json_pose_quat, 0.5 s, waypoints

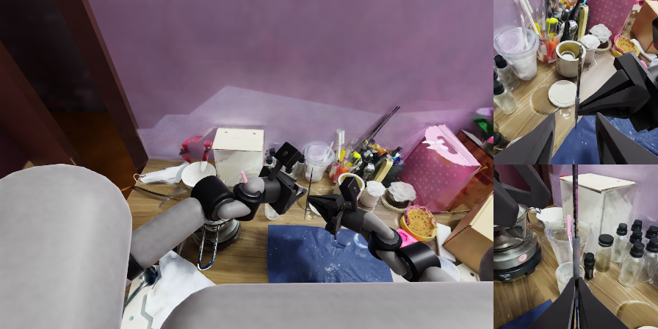R 448 -113 159, 64 75 -17, 76 -65 -1, 2. L 440 -65 221, 44 -77 -46, -84 -53 9, 35. Base. Camera 63 59 686, 70 0 -71, -1 -100 -1
{"right": {"position": [0.448, -0.113, 0.159], "rotation": [0.274, -0.697, -0.319, -0.581], "gripper": 0.002}, "left": {"position": [0.440, -0.065, 0.221], "rotation": [0.284, 0.760, -0.393, 0.433], "gripper": 0.035}, "base": [0.000, 0.000, 0.000]}

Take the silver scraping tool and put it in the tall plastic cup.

{"right": {"rotation": [0.273, -0.697, -0.319, -0.581], "gripper": 0.000}, "left": {"position": [0.450, -0.085, 0.210], "rotation": [0.286, 0.760, -0.390, 0.435], "gripper": 0.036}}
